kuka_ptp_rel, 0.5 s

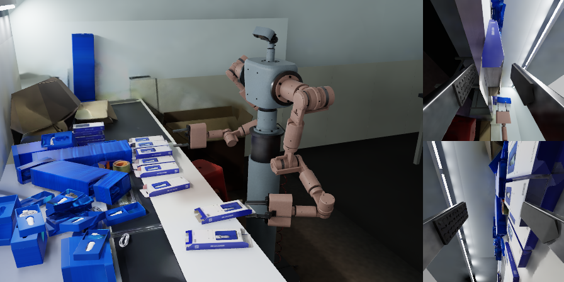R joints -130 106 97 -110 145 25 -66, 415 -333 113, 100 -3 1, 1 0 -100, 81. L joints -86 -107 5 -85 -84 109 24, 285 398 15, 91 -41 0, 0 0 100, 54. Camera 944 1739 874, -32 -88 -34, -94 34 0

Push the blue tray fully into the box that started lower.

R: GRIP(81.7)
L: PTP_REL {A1 -4.29, A2 -1.30, A3 -1.01, A4 -0.38, A5 4.34, A6 -0.77, A7 0.55}
L: GRIP(52.1)
